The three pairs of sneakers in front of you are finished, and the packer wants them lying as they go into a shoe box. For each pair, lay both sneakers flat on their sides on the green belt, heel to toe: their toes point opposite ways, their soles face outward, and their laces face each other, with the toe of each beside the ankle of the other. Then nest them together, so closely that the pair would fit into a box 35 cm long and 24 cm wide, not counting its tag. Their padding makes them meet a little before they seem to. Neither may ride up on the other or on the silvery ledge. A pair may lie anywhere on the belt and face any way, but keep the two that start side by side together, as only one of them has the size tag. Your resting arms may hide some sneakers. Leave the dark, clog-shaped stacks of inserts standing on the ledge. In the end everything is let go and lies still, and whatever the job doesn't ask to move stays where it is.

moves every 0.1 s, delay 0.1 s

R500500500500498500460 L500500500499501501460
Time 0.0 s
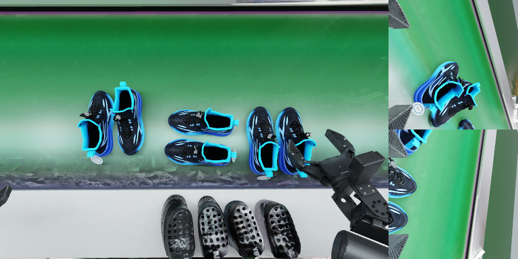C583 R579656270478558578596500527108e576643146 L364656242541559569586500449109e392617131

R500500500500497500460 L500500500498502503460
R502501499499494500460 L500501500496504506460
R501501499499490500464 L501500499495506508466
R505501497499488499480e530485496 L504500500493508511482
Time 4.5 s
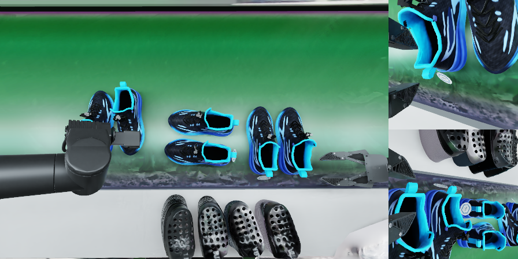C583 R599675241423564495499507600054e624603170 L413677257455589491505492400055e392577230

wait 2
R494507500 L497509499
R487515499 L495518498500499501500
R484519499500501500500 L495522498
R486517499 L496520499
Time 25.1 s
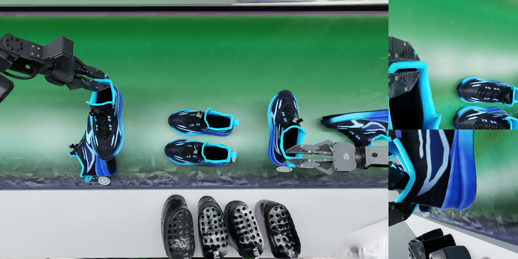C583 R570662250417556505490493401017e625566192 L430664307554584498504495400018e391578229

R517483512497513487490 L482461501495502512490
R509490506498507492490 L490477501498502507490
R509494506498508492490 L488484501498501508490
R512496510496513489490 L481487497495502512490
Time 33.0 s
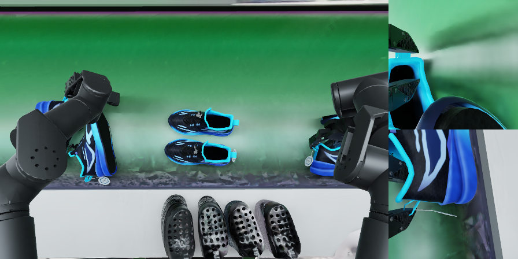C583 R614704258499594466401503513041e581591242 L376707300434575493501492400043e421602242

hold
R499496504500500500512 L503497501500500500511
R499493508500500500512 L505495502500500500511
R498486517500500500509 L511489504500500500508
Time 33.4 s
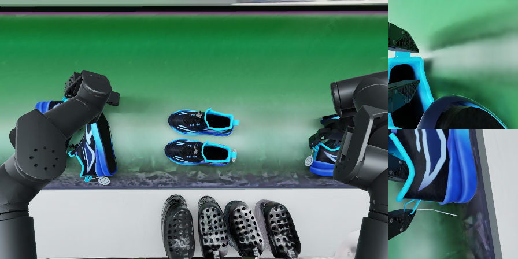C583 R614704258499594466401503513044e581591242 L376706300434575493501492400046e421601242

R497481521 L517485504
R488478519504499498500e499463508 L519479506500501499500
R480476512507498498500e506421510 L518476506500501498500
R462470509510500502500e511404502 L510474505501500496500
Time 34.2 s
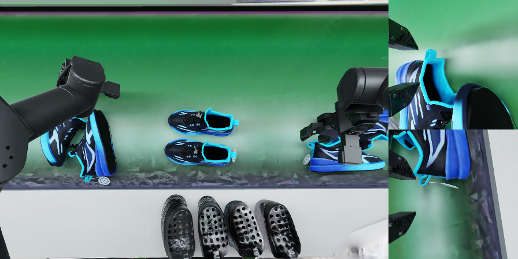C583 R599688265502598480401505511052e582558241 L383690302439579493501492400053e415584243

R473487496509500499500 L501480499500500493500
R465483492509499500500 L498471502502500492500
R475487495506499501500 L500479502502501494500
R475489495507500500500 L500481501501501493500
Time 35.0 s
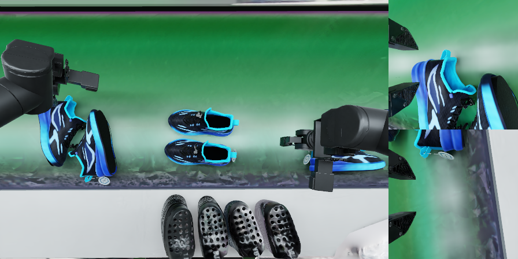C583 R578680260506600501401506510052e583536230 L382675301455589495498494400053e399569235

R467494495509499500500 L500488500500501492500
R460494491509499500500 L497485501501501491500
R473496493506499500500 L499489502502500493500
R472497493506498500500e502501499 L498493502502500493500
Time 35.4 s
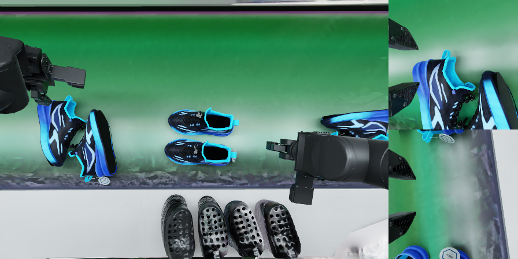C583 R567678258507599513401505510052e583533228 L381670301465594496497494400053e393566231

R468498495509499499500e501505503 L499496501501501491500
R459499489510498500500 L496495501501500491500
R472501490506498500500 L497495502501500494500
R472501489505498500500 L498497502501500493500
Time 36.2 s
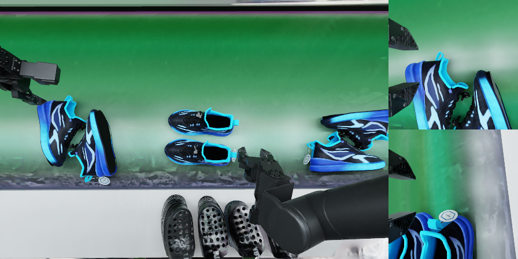C583 R544676253510592538401507509052e575541237 L379668300487599498495497400053e386567224

R476501494505500500500 L500501500501500494500
R475502492505498500500 L498500500501500495500
R480503492504498500500 L498500501500500496500
R485502493e491521509 L499500501500500496500
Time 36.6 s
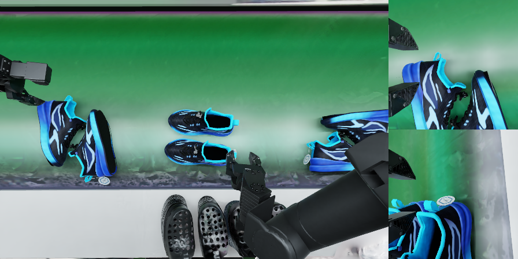C583 R535676251510589545401507509052e569550242 L378668300494600499495498400053e384568222

R488501495502499500500e499518506
R490501497 L500501500501500498500
R492502497502500500500
R492501499 L500500500500500498500
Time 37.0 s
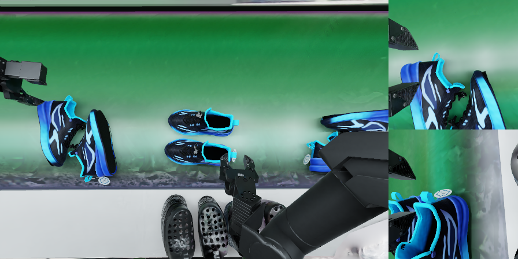C583 R532677249510588547401508508052e566555245 L378668300497600499494499400053e384569222

R493501498e502512503
R494500499501500501500e506513502
R495501500502501501500 L501500501500500498500
R496502500 L501500500
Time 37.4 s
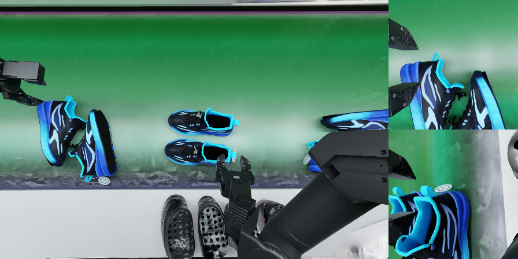C583 R529676249510586549401507508052e564559246 L377668300499600499495499400053e384570222

R497502500e503508501 L499500500
R498500502e507506500
hold
hold
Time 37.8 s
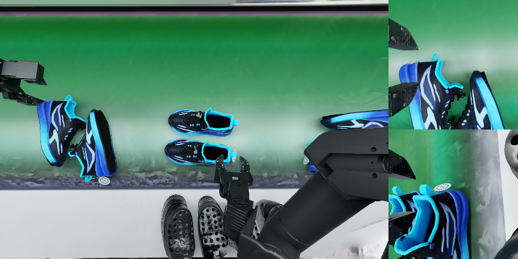C583 R528677248510586550401507508052e564562247 L377668300500600499495499400053e384570222

hold
hold
hold
hold
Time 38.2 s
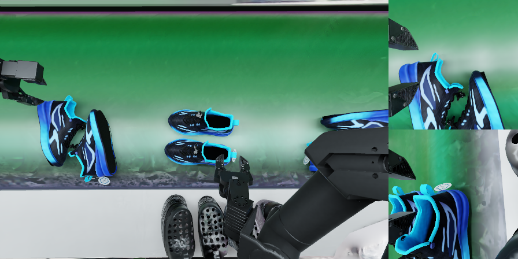C583 R528677249510586550401507508052e565562246 L377668300500600499495499400053e384570222

hold
R500504502498500500500
R501508503495500501500
R502516508492502501500
R502519511491502501500e533506492
R500513510494502502500e523507494
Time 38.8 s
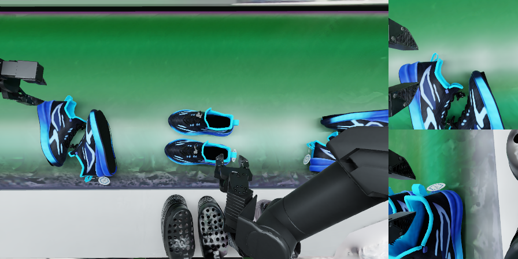C583 R528682250510590542401508507052e572562245 L377668300500600499495499400053e384570222

R501512507497502501500
R500513504
R501513503498501500500
R501510501
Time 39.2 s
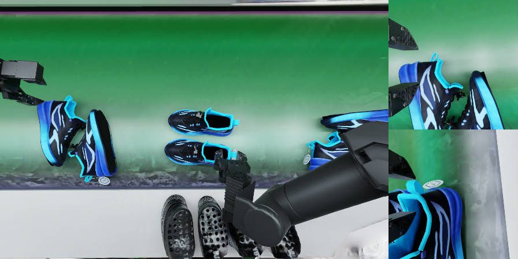C583 R528687252509592537401507509052e577565244 L377668300500600499495499400053e384570222

R501507502
R501506501
R501506501
R501507501
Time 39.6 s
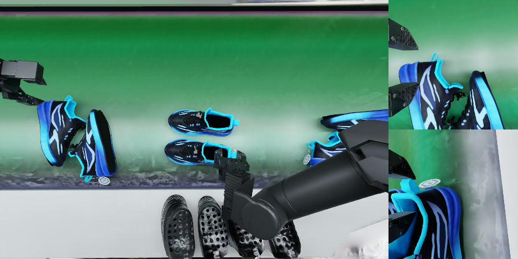C583 R528690253509593536401506509052e577567244 L377668300500600499495499400053e384570222

R501507500
R501506500
R501504499499499500460
R501502499499500500460
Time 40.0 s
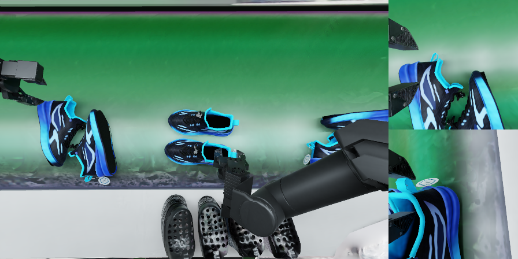C583 R528692254509593536401506509048e576568245 L377668300500600499495499400053e384570222

R502500500500500500460
R500500501500500500473
R497499501500499501481
R497499501500499501481
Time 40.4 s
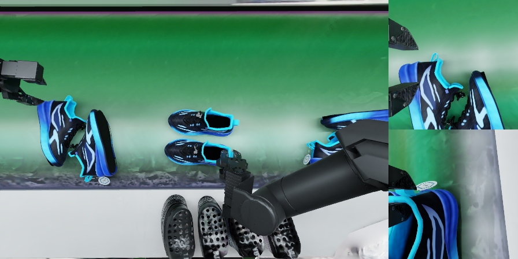C583 R530692253510593535401508509019e577568245 L377668300500600499495499400053e384570222

R497500501501500501482
R497500501
R497500501
R497500501
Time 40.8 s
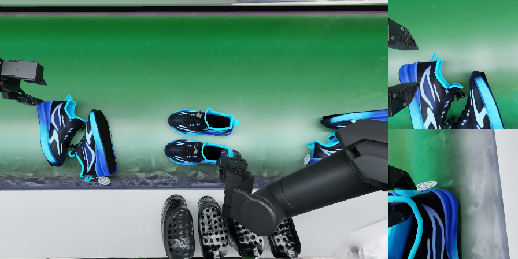C583 R530692253510593535401507510018e577568245 L377668300500600499495499400053e384570222

R497500501
R497499501
R497499501
R497500501
R497500501
R497495501
R497490501499499502490
R501477500497502504490
R505466500496505505490
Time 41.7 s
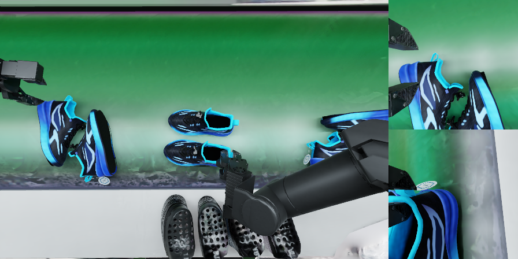C583 R530690252509594533401506509018e580565243 L378668300500600499495499400053e384570222

R509454499494507507490
R512447498493509509490
R515446500493511512490
R517448500492512513490
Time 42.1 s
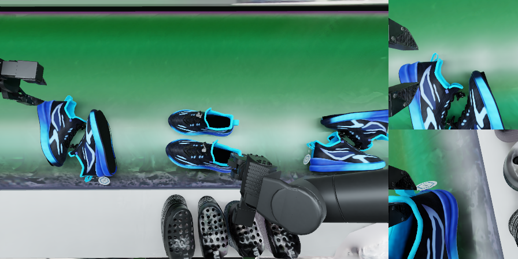C583 R535674249503598520402499520018e598554229 L378668300500600499495499400053e384570222

R521458499491513513490
R522466501492513513490
R524478498491513513490
R524486497491512514490
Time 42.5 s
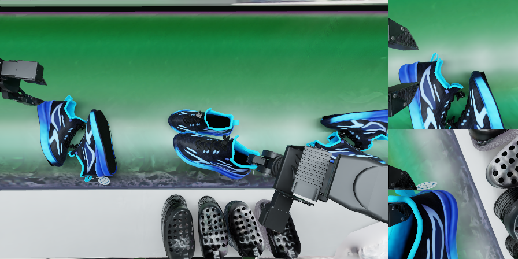C583 R543659246488599506408487537018e618556205 L378668300500600499495499400053e384570222

R525493496491513514490
R523496495491513514490
R521497494490512515490
R518497496490513516490e495569461
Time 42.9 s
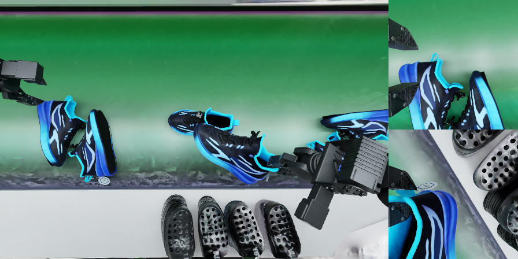C583 R555657242472596494418480554018e627579184 L378668300500600499495499400053e384570222

R521497497491513515490e493538471
R524498494490512513490
R520500494489512512490
R515501496488513512490
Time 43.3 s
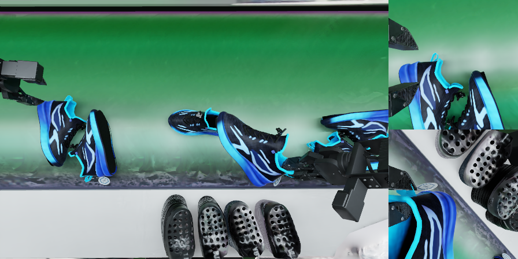C583 R563656240452587486433475570018e626597172 L378668300500600499495499400053e384570222

R509508497489512513490
R505516499489512513490
R501527499490510512490e501499507
R499533500492509510490e499504510
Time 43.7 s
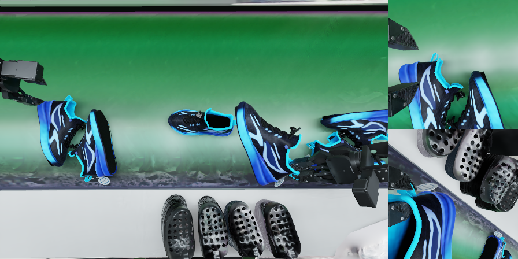C583 R567661239435574483451477584017e624601170 L378668300500600499495499400053e384570222

R500528498493506507490
R498527500495505507490
R497529503496506507490
R497534502495506507490
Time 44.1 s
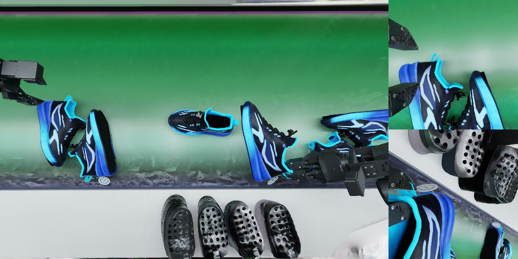C583 R567674238427566483462481590017e622606172 L378668300500600499495499400053e384570222

R497521502497504505490
R497521504498504505490
R498527504499504505490
R496532502498504505490
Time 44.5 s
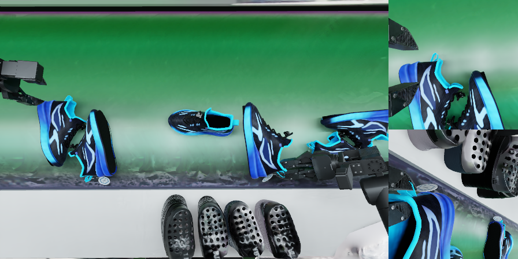C583 R567685238421560484469483593017e617617174 L378668300500600499495499400053e384570222

R496516504499502504490
R498511505500501502490
R499513504500501502490e494506511
R498515502e494506512
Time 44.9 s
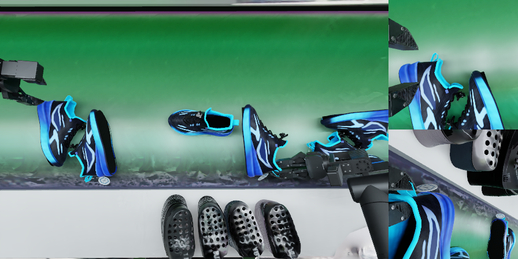C583 R566693238419557485472484595017e611624177 L378668300500600499495499400053e384570222

R498512503500501502490
R498506504
R498505503
R499504503
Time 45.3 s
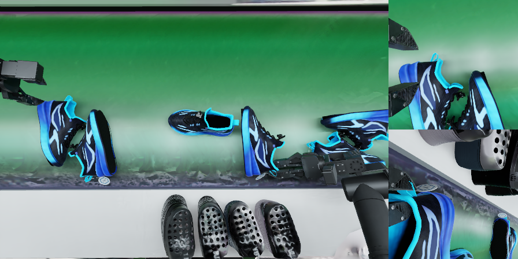C583 R566699238418555485473485595017e608627181 L378668300500600499495499400053e384570222

R499505502e500499506
R499504502e501498507
R501503502
R501504502
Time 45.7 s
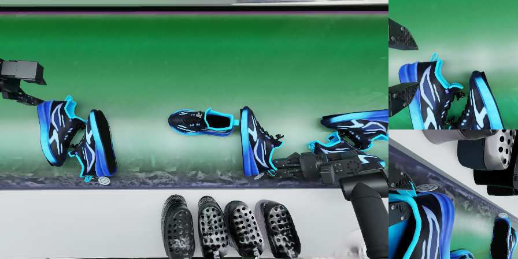C583 R566701238417554486473484595017e607628183 L378668300500600499495499400053e384570222

R501505502
R500503501
R498501501
R498500500
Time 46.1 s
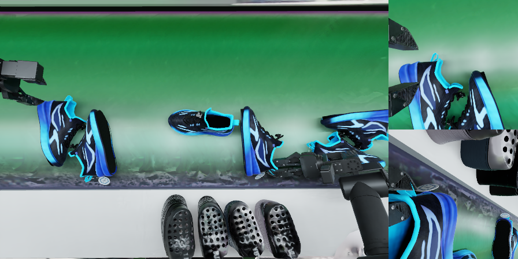C583 R567703239417555486473484595017e606629184 L378668300500600499495499400053e384570222

R498500500
R498500500
R498500500
R498500501
R498500501
R498500500500500500527
R498500500500500500527
R499500500500500500523
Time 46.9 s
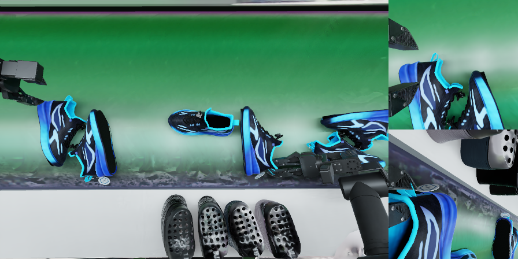C583 R566703239417555486474484595019e606629184 L378668300500600499495499400053e384570222

R500500500500500500509
hold
hold
hold
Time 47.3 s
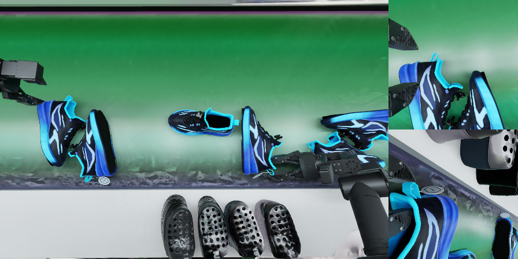C583 R566703239417555486473484595041e606629184 L378668300500600499495499400053e384570222

hold
R504497500500500500512
R509494500500500500512
R518487500500500499510
R524481501
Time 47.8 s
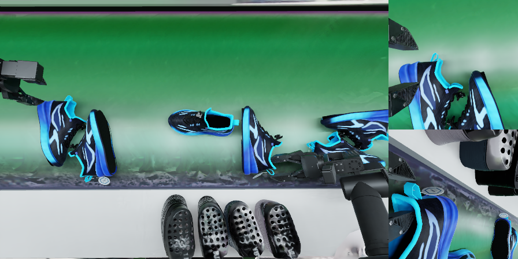C583 R568701239417554486473484595050e608627184 L378668300500600499495499400053e384570222

R524471503504500498500
R520464505507500497500
R513456507511499495500e533452485
R506451510513498494500e534441486
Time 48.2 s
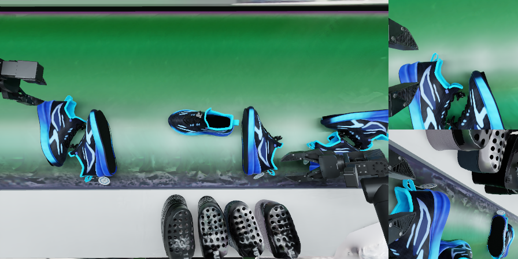C583 R576688242418557491474477594053e615617181 L378668300500600499495499400053e384570222

R502455509515496491500
R497461511516496490500
R492474514516496490500
R487485516515495489500e507468500
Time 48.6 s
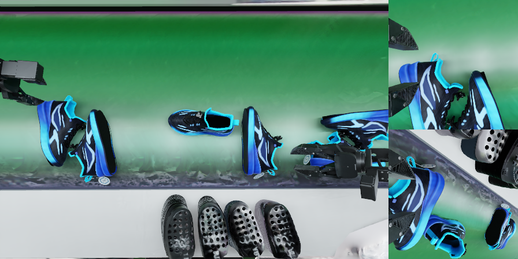C583 R576671249425566505469458585053e626595178 L378668300500600499495499400053e384570222

R483495518514495489500e501498489
R480496523516496490500
R479496524517496490500
R478495525517496490500
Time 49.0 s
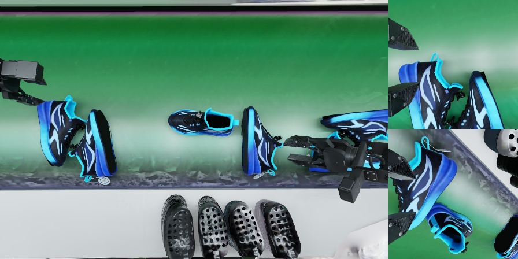C583 R569670257437576516456447573053e627590176 L378668300500600499495499400053e384570222

R478496523516495489500
R478496521516495488500
R478496518515495487500
R477497515514495487500
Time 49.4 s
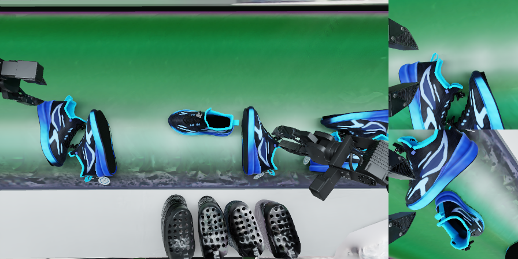C583 R562669267449580531442441556053e627592175 L378668300500600499495499400053e384570222

R477498513513494487500
R477498511512493486500
R478499509512494485500
R478499507511494484500
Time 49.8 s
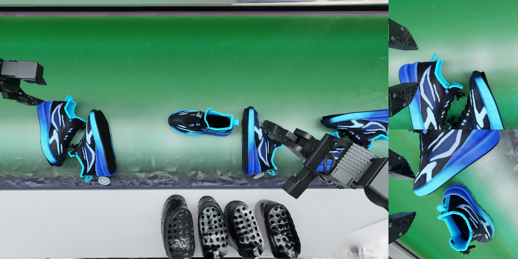C583 R555669272461582542429444543053e627589179 L378668300500600499495499400053e384570222

R475497506511494485500
R472494509511494487500
R474497506510494486500
R474499505510494485500
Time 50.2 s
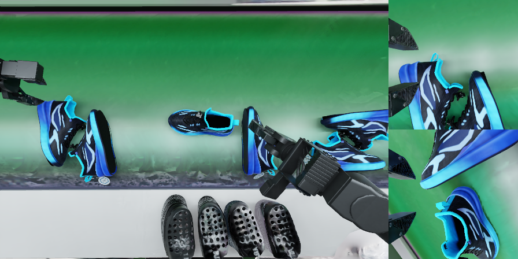C583 R547670275480582554412460527053e623604182 L378668300500600499495499400053e384570222

R474502502508494484500
R474505501507494484500
R475506501507495485500
R478507499506496486500
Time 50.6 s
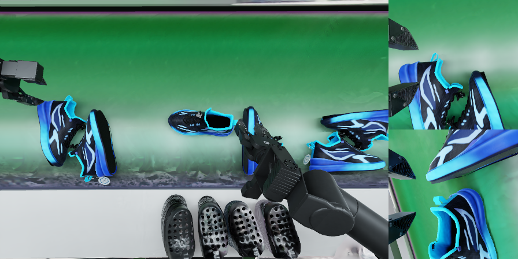C583 R540671276496578563403481517053e614619187 L378668300500600499495499400053e384570222

R483506498504497490500
R487506499502497492500
R491506500502498492500
R492505500502499493500
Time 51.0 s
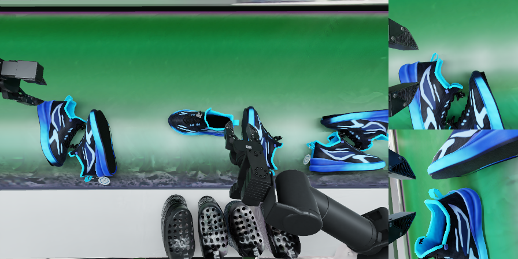C583 R534673276505574568401495512053e606627191 L378668300500600499495499400053e384570222

R493504499501499495500
R493504500501499495500
R497502501501499497500
R496503500501499497500
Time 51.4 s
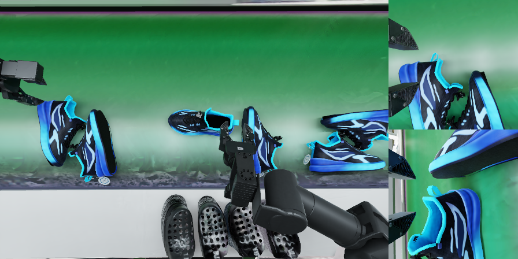C583 R531675276509572569401502511053e602631193 L378668300500600499495499400053e384570222

R497503500501499495500
R495504499500499496500
R498501500
hold
